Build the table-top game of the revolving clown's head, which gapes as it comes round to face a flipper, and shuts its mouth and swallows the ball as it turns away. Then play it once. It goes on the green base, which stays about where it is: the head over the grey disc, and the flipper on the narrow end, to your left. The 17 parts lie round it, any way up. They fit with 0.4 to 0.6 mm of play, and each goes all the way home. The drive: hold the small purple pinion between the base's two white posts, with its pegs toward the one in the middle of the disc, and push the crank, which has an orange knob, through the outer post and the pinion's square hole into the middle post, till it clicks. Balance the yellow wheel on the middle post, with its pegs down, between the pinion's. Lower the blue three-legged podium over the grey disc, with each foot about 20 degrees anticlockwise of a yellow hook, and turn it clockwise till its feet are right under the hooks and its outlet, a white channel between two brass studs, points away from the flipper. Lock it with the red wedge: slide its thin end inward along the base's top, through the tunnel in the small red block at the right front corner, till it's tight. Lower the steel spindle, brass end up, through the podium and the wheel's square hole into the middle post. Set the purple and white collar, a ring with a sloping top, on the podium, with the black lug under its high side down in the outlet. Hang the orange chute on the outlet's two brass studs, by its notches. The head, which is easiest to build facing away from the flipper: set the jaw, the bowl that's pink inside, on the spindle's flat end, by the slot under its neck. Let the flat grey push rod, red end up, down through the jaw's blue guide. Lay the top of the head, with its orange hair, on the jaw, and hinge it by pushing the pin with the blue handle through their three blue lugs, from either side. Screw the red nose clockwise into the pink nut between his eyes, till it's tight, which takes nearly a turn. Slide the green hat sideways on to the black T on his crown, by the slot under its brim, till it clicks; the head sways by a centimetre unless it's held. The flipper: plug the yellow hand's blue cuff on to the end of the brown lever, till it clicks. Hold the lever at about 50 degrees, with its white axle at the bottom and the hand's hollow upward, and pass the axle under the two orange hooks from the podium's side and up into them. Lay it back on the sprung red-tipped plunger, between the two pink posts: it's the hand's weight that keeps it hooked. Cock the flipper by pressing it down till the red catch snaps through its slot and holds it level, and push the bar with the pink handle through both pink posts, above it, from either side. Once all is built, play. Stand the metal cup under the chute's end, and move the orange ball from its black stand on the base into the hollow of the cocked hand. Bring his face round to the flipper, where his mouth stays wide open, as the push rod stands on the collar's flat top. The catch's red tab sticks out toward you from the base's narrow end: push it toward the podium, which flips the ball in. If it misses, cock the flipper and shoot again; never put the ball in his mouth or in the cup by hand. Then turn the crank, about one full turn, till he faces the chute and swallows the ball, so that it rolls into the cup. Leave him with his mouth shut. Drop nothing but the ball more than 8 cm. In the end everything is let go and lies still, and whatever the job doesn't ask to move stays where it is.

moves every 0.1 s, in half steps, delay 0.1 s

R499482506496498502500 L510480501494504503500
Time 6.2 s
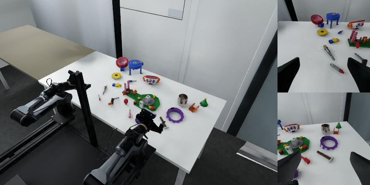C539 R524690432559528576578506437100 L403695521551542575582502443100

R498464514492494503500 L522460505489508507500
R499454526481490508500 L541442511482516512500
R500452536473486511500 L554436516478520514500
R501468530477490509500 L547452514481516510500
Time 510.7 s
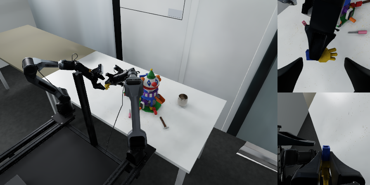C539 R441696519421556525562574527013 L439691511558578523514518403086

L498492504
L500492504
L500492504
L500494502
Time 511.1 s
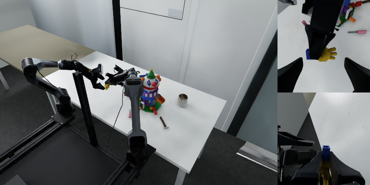C539 R441696519421556525562574527013 L439691511559578523514518403086

hold
hold
hold
hold
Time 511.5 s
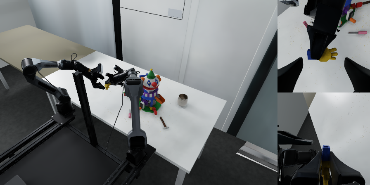C539 R441696519421556525562574527013 L439690512559577524515518403086

R500474502498502502490 L488478497
R502448504 L479454493500500502500
R512424503499510506490 L468472494497498512500
R522408503503516510490 L462504498491498521500
R532404502505522511490 L458528499491496529500
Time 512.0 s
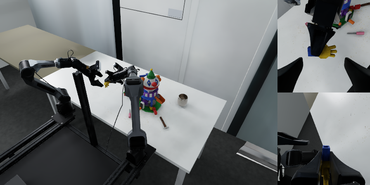C539 R441687519421555527561575525013 L435686511556580523515518403086

R528434503501518510490 L470524499493498521500
R534438504501522512490 L480526500494500517500
R540434503502526514490 L484530502494500515500
R548422504502530516490 L484538502492500517500
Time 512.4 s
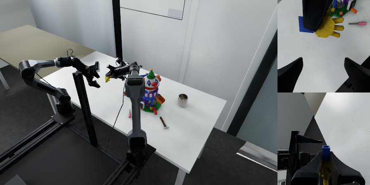C539 R446676518421550534559578521013 L430688511547585522515516403086

R561404499506538521490 L488508503495496511500
R569394494505542523490 L490476501496494504500
R572402488505542523490 L501466508497486494500
R570412486505540523490 L511470513498480486500
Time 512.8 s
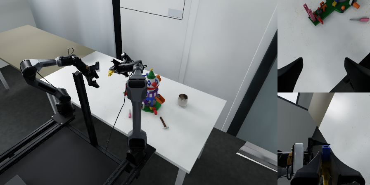C539 R455661516424541551554584512013 L429687512544587521518515403086

R558432489504534521490 L515478514500478484500
R558438485504534521490 L520478518500476480500
R563438481503536523490 L525478523501474476500
R556446482504532519490 L524480521501478478500
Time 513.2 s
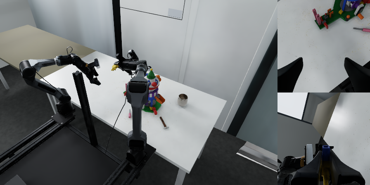C539 R464651513431532564546588506013 L430684515548583527533511406086

R559446479504534521490 L526480519499478474500
R564448471505536523490 L528482519499478472500
R553458476504530519490 L524488515499482478500
R549464479504526517490 L525490513497482475500
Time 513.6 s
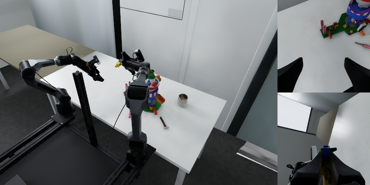C539 R472643508440524576538592501013 L435680519556576533547505412086

R545468479502524516490 L527488513495480471500
R534478486501518512490 L533486514492476465500
R523484495501512508490 L535482514492476461500
R514490500502508504490 L535482510490478461500
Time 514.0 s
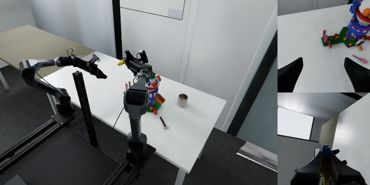C539 R477640505445520581533594499013 L439677521563567539558492419086

R512494501500506504490 L533482508489482458500
R512494501500506502490 L534480504487484458460
R510494501 L532478502487486458460
R508494501 L532476498481486456460
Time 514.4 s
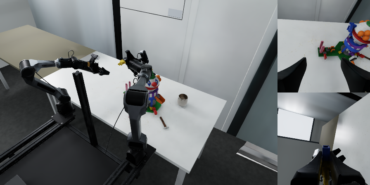C539 R477640505446520582532595498013 L444672523572554543563474427052

R506496501 L531478494481488456478
R504498500 L529478489479492455492
L530478487479494457500
L528476485477496457500
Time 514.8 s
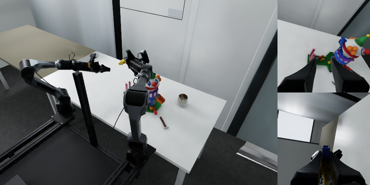C539 R478639506447520583532595498013 L449667522581539543558452434030

L526476483475498457500
L522478480475502457500
L523480478475506459500
L523480473474510461500
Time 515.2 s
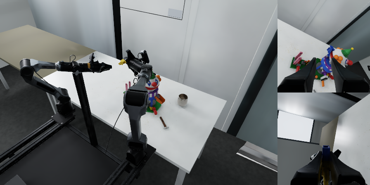C539 R478639506447520583532595498013 L453662520588523541545430444030

L522480468474512463500
L518482468474512465500
L516482468474512465500
L516482464474516467500
